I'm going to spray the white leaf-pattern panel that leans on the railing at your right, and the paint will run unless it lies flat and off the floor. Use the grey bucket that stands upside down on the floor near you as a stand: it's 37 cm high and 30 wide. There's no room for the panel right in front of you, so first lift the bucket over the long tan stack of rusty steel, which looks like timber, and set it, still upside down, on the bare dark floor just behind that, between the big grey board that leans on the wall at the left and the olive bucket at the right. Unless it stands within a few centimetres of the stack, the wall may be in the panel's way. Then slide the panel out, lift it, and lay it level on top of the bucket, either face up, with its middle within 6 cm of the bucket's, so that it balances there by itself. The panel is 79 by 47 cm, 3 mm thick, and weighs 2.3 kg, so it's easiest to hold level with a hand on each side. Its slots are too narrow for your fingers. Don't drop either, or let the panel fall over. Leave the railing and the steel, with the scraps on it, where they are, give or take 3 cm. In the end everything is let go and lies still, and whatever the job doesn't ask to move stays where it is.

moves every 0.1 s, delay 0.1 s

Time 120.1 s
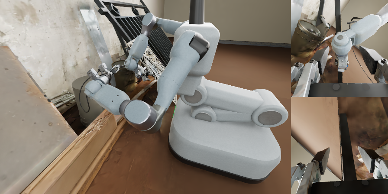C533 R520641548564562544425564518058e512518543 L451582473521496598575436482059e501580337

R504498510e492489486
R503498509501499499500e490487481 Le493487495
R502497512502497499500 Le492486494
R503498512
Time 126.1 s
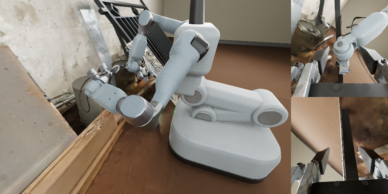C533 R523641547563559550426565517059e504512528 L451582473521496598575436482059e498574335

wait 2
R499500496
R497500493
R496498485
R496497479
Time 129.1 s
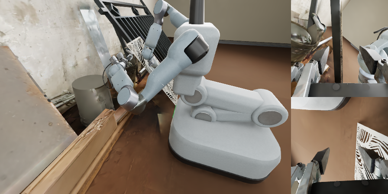C533 R555638540565576490426565517059e537497559 L469582537520496598574435482059e486591379

R508505508496504502500 L507502530
R505504507497504501500 L508501532
R504503506498503500500e515506512 L508502535
R503502505498502500500e516506511 L508502534
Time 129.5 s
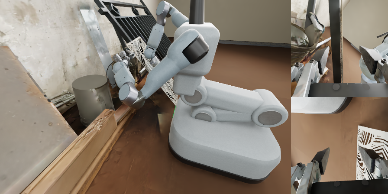C533 R557640543563576483426565517059e542498563 L472582550520495598574435482059e486592390

R501502503 L504502519
R499501502 L502502516
L502502518
L506500520e495493516
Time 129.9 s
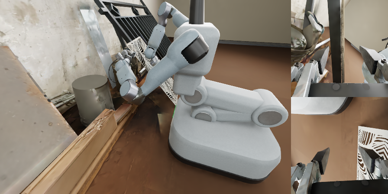C533 R558640543563576481426565517059e545500566 L474582559520496598574435482059e485591398

L503502514e494492510
Re507502504 L502503511
Re508503505 L502502510
L502500509
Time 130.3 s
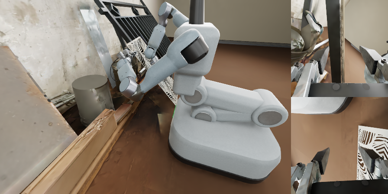C533 R558640543563576481426565517059e546500566 L475582564520496598574435482059e484590402

L501501508
L501501507e494492504
L501501504e492491501
L501502504
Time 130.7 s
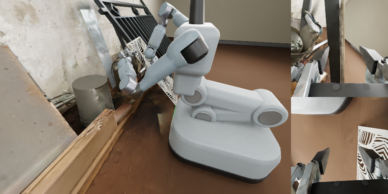C533 R558640543563576482426565517059e546501567 L476582566520495598574435482059e483588405

L501502505
L501501505
L501500503
Le496495499
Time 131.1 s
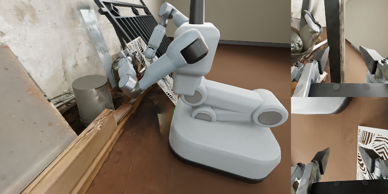C533 R558640543563576482426565517059e547501567 L476582567520496598574435482059e482587406

Le496495499
hold
hold
hold
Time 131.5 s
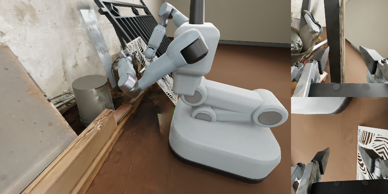C533 R558640543563576482426565517059e547501567 L476582568520496598574435482059e482586406

hold
R500500500500500500521 L503503506500500499460
R500500500500500500521 L505505511500500498460
R500500500500500500514 L506503509500500499460
L502502503500500500470
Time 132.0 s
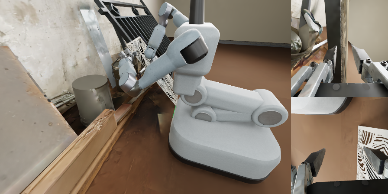C533 R558640543563576482426565517079e547501567 L478583570520496598573435482018e482586408

L500502500500500500483
hold
R502500501 L502497500
R503501502500501500500 L501494500499501500500
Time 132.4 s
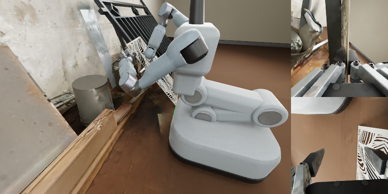C533 R558640543563576482426565517079e547501567 L477584571520496598574435483003e482586408

R507501503498502500500 L501489499499501501500e489487498
R509502505497502500500 L500483498499502502498e486484497
R512502508496503500500 L499478489500502503498
R514503509496504499500e524509512 L497473480501501503498
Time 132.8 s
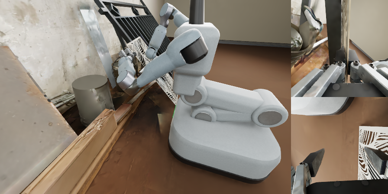C533 R561641544562575477427566516079e550502569 L478584569522500598574434484003e479583406

R515503510496504499500e525511512 L496472471502501503498
R512503507496503500500 L496472467503501502498
R510502506497503500500 L497474470504501501498
R510502506497503500500 L500474471505501501497
